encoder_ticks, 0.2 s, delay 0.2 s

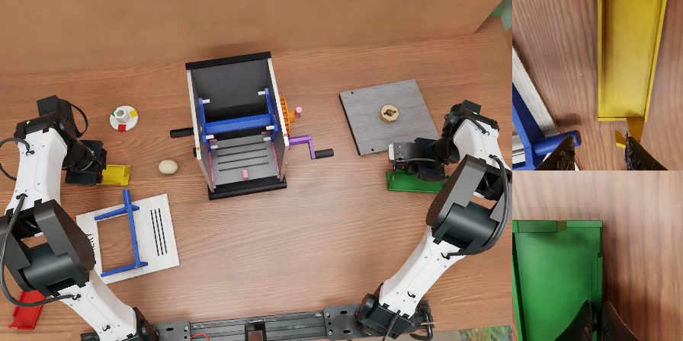R joints -32 127 90 -59 -10 -113, 346 -431 21, 2 18 -98, 99 -15 -1, 2. L joints 15 118 95 -65 1 -68, 386 349 89, 2 -1 -100, 99 -13 2, 32. Camera 54 -9 947, 34 -2 -94, -9 -100 -1
1681,3490,3074,1377,1930,760,2,2217,3392,3127,1307,2058,1275,32

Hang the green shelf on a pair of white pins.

1681,3487,3087,1359,1932,760,0,2217,3392,3127,1307,2058,1275,33
